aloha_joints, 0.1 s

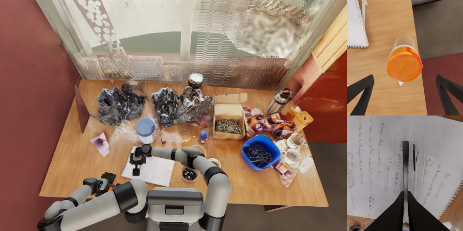R joints -37 -16 -80 -66 -54 -11 -78, 302 235 57, 0 -1 -100, 0 100 -1, 5. L joints -70 113 -109 -122 -27 -4 -38, 120 381 149, 0 1 -100, -98 21 0, 89. Camera -97 -5 1335, 51 2 -86, 3 -100 -1
[-1.214, 1.969, -1.909, -2.132, -0.480, -0.070, -0.661, 0.99, -0.646, -0.281, -1.405, -1.154, -0.935, -0.198, -1.365, 0.06]

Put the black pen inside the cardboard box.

[-1.214, 1.969, -1.909, -2.132, -0.480, -0.070, -0.661, 0.99, -0.667, -0.242, -1.399, -1.220, -0.916, -0.156, -1.380, 0.00]
